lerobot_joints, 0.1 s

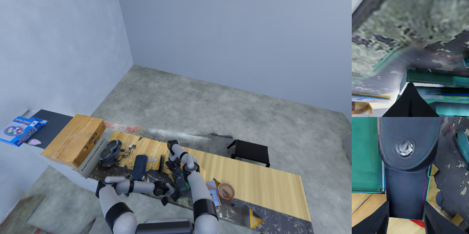R joints -67 -8 -77 -29 -77 -81 -19, 429 -40 60, -24 -11 -96, -43 90 0, 40. L joints -61 33 -98 -114 -106 -25 -29, 284 -67 31, 28 -45 -85, 84 54 -1, 0. Camera -70 -44 1184, 68 -2 -73, -4 -100 -2
{"right_j1.pos": -67.4, "right_j2.pos": -7.6, "right_j3.pos": -76.6, "right_j4.pos": -29.2, "right_j5.pos": -77.0, "right_j6.pos": -81.3, "right_j7.pos": -19.5, "right_grip.pos": 44, "left_j1.pos": -60.6, "left_j2.pos": 32.6, "left_j3.pos": -98.4, "left_j4.pos": -114.1, "left_j5.pos": -106.5, "left_j6.pos": -25.1, "left_j7.pos": -28.5, "left_grip.pos": 0}

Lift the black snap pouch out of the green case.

{"right_j1.pos": -67.4, "right_j2.pos": -7.6, "right_j3.pos": -76.6, "right_j4.pos": -29.2, "right_j5.pos": -77.0, "right_j6.pos": -81.3, "right_j7.pos": -19.5, "right_grip.pos": 37, "left_j1.pos": -62.4, "left_j2.pos": 34.8, "left_j3.pos": -98.5, "left_j4.pos": -117.5, "left_j5.pos": -105.5, "left_j6.pos": -25.0, "left_j7.pos": -29.6, "left_grip.pos": 11}
